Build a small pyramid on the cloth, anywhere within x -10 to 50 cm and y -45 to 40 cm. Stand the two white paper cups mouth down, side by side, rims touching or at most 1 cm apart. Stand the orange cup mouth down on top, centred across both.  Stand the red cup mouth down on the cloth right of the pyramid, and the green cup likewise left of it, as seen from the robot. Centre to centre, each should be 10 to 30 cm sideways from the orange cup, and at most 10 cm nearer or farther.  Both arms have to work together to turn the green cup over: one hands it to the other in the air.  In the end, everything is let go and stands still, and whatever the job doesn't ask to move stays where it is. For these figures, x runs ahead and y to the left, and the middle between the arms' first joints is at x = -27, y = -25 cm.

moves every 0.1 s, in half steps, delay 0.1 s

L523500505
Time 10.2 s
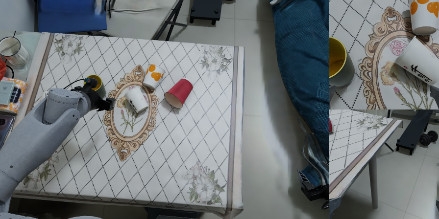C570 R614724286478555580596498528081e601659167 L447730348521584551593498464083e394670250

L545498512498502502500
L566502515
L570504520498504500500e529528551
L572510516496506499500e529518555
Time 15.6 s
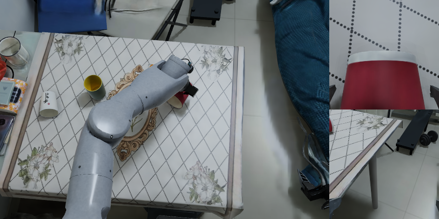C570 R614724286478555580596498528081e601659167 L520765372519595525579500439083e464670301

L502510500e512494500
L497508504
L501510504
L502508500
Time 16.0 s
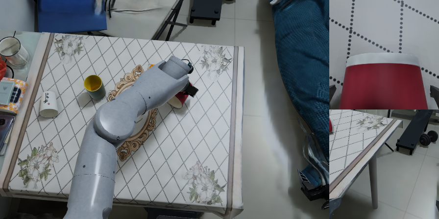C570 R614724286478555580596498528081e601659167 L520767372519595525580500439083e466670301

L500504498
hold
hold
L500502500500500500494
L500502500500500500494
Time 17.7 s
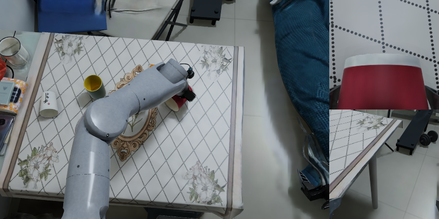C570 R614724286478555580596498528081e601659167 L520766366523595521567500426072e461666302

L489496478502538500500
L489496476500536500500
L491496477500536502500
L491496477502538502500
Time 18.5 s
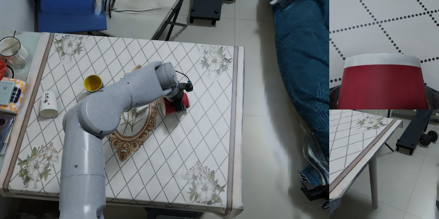C570 R614724286478555580596498528081e601659167 L517765356531595507521500402072e457659303

L493500475500536500500
L493500475500538500500
L493502475500538502500
L495504479502536500500
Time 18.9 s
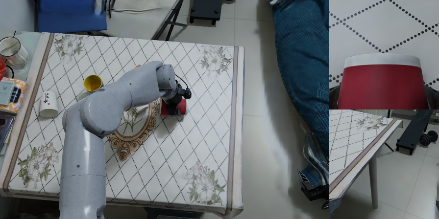C570 R614724286478555580596498528081e601659167 L516766350532595496490499401072e458657303

L496502483502536500500
L494504483500536502500
L498504488500530500500
L497506490500520500500
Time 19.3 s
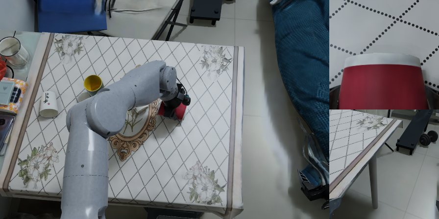C570 R614724286478555580596498528081e601659167 L515766346530595489464500407072e461657303

L497504494500512502500
L499506496
L499508496
L499506496502502500514
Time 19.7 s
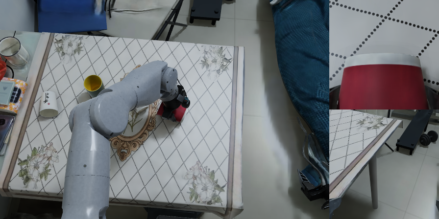C570 R614724286478555580596498528081e601659167 L514768345529595486458500409072e462658303

L500502498500502500512
L498500500500500500508
Le492504499
hold
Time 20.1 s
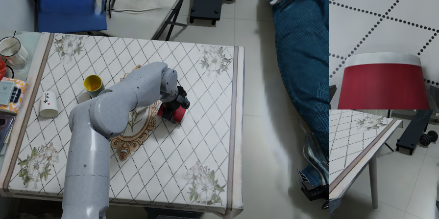C570 R614724286478555580596498528081e601659167 L514768344528595487457500410082e462658303

hold
L500500498501500504500
L500500500505500511500
L502498500511502522500
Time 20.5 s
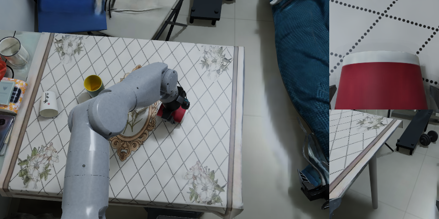C570 R614724286478555580596498528081e601659167 L514768344527595487458500409082e461658303

L502498500516502531500
L504498499516502532500
L502498500516502532500
L502498502518502533500
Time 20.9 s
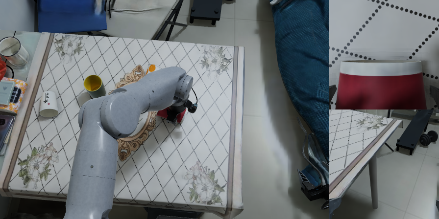C570 R614724286478555580596498528081e601659167 L513768344505600497458499409082e470654303

L504498501518502533500
L504498501518504533500
L504498503517502535500
L504498501516502532500
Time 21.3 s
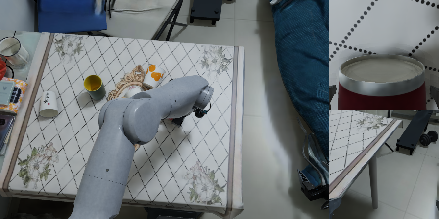C570 R614724286478555580596498528081e601659167 L513768344481598509458500409082e482654300

L506500499516502531500
L502500500511500524500e533532482
L504502499506502515500e516528488
L504502499
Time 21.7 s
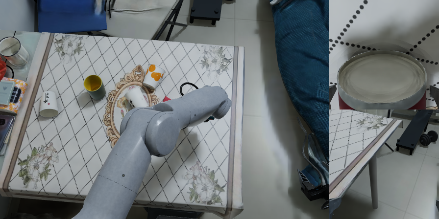C570 R614724286478555580596498528081e601659167 L513767345463591517456499410082e491659296

L504500499
hold
hold
L500498502502498500494
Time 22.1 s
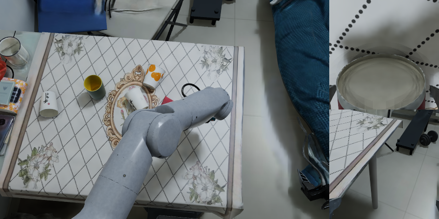C570 R614724286478555580596498528081e601659167 L513768344461590518456499410082e492661295

L502500500502500500494
L502500500500500500488
L500500500500500500488
L500500500500500500488
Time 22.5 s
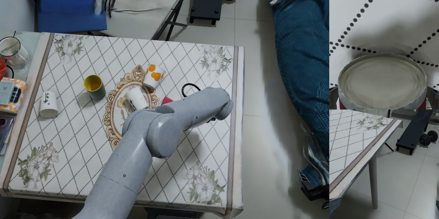C570 R614724286478555580596498528081e601659167 L513768344461590518457500410072e492661295

L500500500500500500488
L500500500500500500494
L500500500500500500494
L503482494500500498494
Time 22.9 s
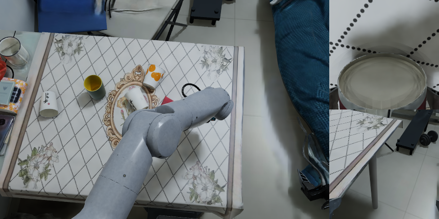C570 R614724286478555580596498528081e601659167 L514768344461590518457500410070e492660296

L506462489499500496504
L508458485496500487500
L511464479493500481500
L510468471486498474500
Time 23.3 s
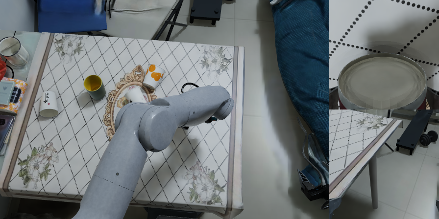C570 R614724286478555580596498528081e601659167 L515762341467593516456500410070e487653298

L514472470484500468500e414464524
L512474471485498466500e408476521
L515478464483498465500
L515478466483498465500
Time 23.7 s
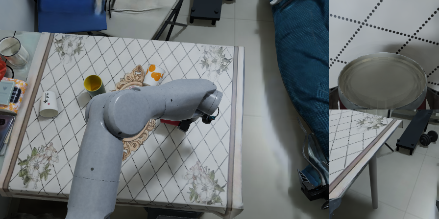C570 R614724286478555580596498528081e601659167 L519757334489599506456500410070e472646302

L515480466483500465500
L515482466484498468500
L515484464484498468500
L515486462485500466500
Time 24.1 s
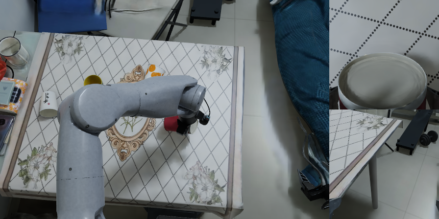C570 R614724286478555580596498528081e601659167 L522753328511599495457500410070e459644303

L514488462482498467500
L516490460482498467500
L515492462485498466500
L514494460482498467500
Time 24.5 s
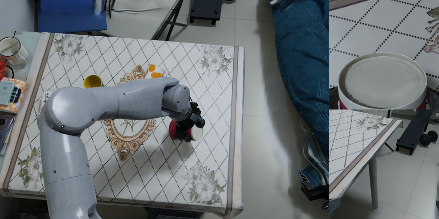C570 R614724286478555580596498528081e601659167 L527750319538591483456501410070e445648302

L516494460482500467500
L518494460482500467500
L516496460482498467500
L514500460482498467500
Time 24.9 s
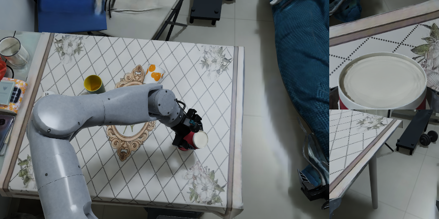C570 R614724286478555580596498528081e601659167 L531748311559576472456502410070e436655299

L514502460482498467500
L513504465482498467500
L513504467482498469500
L510508471482498469500e489562480
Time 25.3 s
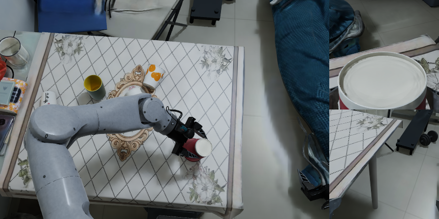C570 R614724286478555580596498528081e601659167 L534747304574557465456502410070e432663297

L510510473484498468500e495566479
L507514479486498474500
L505514480487500480500
L506508489493500489500
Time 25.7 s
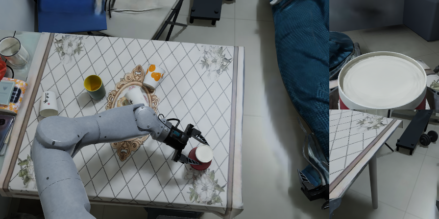C570 R614724286478555580596498528081e601659167 L537748298585535460457501410070e431675293

L503512490
L505510493
L503508492
L503510494
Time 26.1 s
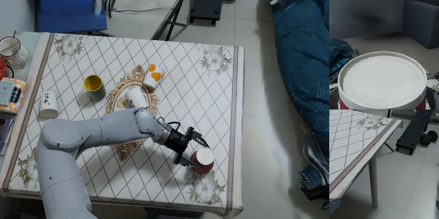C570 R614724286478555580596498528081e601659167 L538750296586530460457501410070e432678293

L503512494
L501510494
L499510496
L500514498
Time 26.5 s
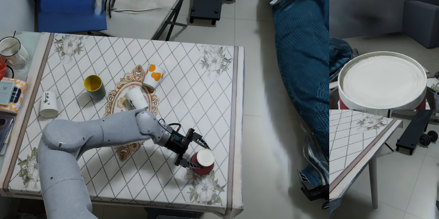C570 R614724286478555580596498528081e601659167 L538752295586530459457501410070e433679292

L500512498
L500506498
hold
hold
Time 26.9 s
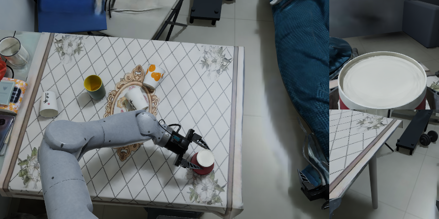C570 R614724286478555580596498528081e601659167 L538753295586530459457501410070e434680292

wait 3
L500502500
L500506500
L498508500
L498510498
L500506498500500500514
L500502500500500500513
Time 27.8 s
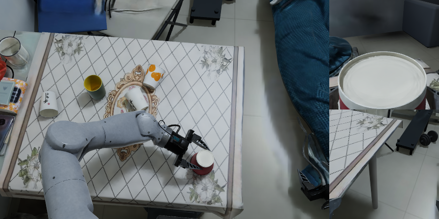C570 R614724286478555580596498528081e601659167 L538755295586530460457501410072e434681292

L500500502500500500508
hold
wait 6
L485478506
L472456514
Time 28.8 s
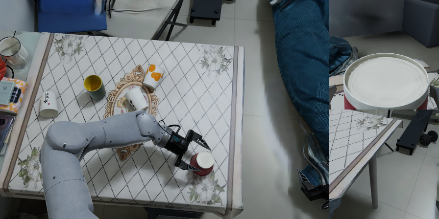C570 R614724286478555580596498528081e601659167 L538754295586530459457501410082e434680292

L456452528500496500500
L447460533500494500500
L440472536499486504500
L440476536499478506500
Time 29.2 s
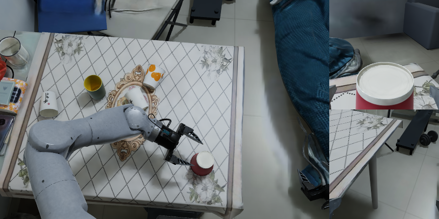C570 R614724286478555580596498528081e601659167 L530747299587529460459500409082e427675291

L438480536497474506500
L436484535495472507500
L436488535495472507500
L436488535497474506500
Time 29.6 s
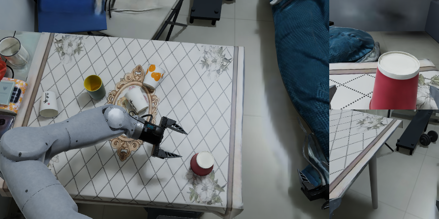C570 R614724286478555580596498528081e601659167 L516742307592533478478496403082e414669284

L436490535497474506500e450486451
L436490537497472508500e455488449
L436490535497472508500
L436490535497474506500
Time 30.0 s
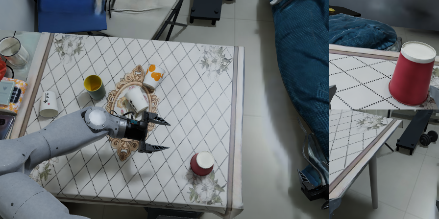C570 R614724286478555580596498528081e601659167 L503741314592538494497493400082e404665275

L438492538497472506500
L436494537497472506500
L436492535497474506500
L436494537497472508500
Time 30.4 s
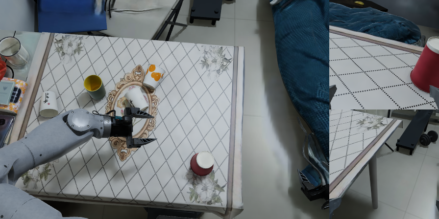C570 R614724286478555580596498528081e601659167 L491739322590541511517490402082e398662266

L436494537497472508500
L436494535497474506500
L438494538497474506500
L438496538497472506500
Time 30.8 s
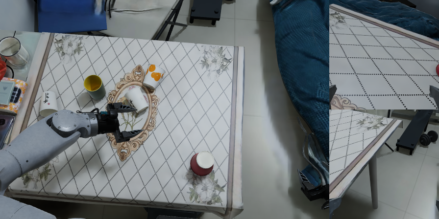C570 R614724286478555580596498528081e601659167 L478739329584546527536489407082e395659259

L438494538497472506500
L436496535497474508500
L436496537497474508500
L436496537497474506500
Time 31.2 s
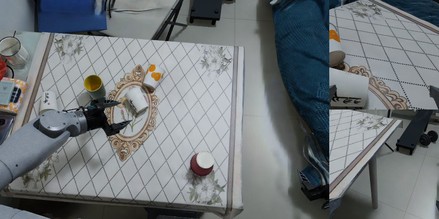C570 R614724286478555580596498528081e601659167 L466739336576551540552489415082e393657254

L436498537497474506500
L436500539497472508500
L440500536497472508500
L445498533497474506500
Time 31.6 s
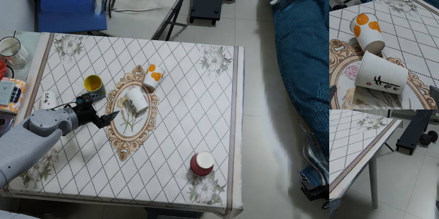C570 R614724286478555580596498528081e601659167 L452739345563556553570489429082e391656251

L452500528497474506500
L456500528497474508500
L465500521497474508500
L469500520499474506500
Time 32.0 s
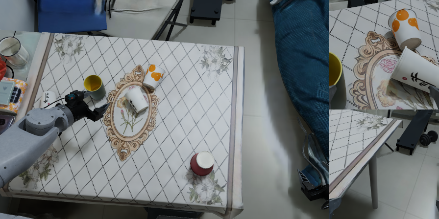C570 R614724286478555580596498528081e601659167 L443740350551560562581491442082e391656249

L473502516497476506500
L474502514495474505500
L480500513497474506500
L484502512497476506500
